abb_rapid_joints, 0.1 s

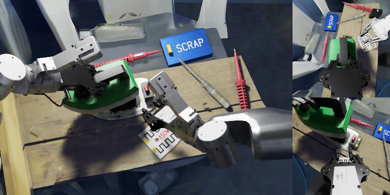R joints 70 43 -99 -121 102 14 -53, 416 -14 159, 62 38 -69, 47 -88 -6, 28. L joints -77 47 84 -83 -48 26 -53, 495 92 223, 13 -69 -71, -98 -19 0, 22. Camera 124 68 1119, 32 -7 -95, -22 -97 0
T_ROB_R: MoveAbsJ [70.1,43.1,-98.8,-121.2,102.2,14.1,-52.9], vmax, fine, tool0;
T_ROB_R: g_MoveTo 27.7;
T_ROB_L: MoveAbsJ [-77.3,47.3,84.5,-82.8,-47.7,25.8,-53.0], vmax, fine, tool0;
T_ROB_L: g_MoveTo 21.9;

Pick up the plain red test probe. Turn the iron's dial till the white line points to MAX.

T_ROB_R: MoveAbsJ [69.1,48.3,-102.2,-125.1,93.0,12.4,-48.3], vmax, fine, tool0;
T_ROB_R: g_MoveTo 28.3;
T_ROB_L: MoveAbsJ [-78.1,41.5,85.8,-78.6,-45.7,22.7,-57.0], vmax, fine, tool0;
T_ROB_L: g_MoveTo 0.0;
